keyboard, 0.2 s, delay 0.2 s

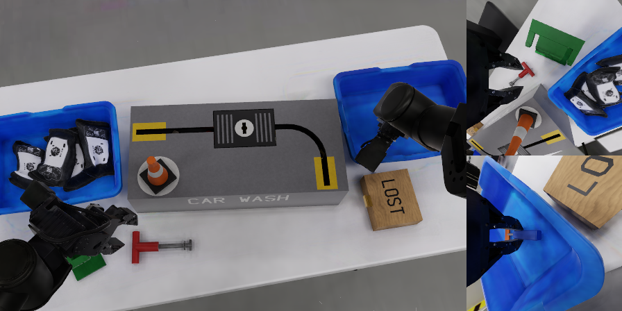R 400 1098 513, 27 90 35, -79 0 61, 24. L -224 1004 224, 20 96 19, 54 -27 80, 45. Camera 1118, 0 93 36, 100 0 0

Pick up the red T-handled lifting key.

R> x24 L> d2 f8 s3 k4 q6 l3 x1
